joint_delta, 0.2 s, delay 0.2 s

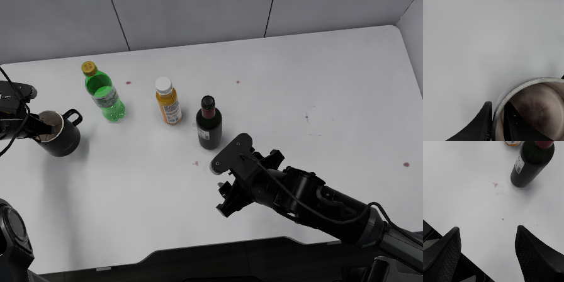R joints 59 82 -74 -10 59 21, 217 -25 268, 39 34 -86, 64 -76 -1, 49. L joints 21 107 -77 -16 43 45, 428 421 125, 40 -4 -92, -23 -97 -6, 10. Camera 34 21 968, 35 -2 -94, -9 -100 -2

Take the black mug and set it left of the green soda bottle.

R500500500500500500501 L510556498497438496490
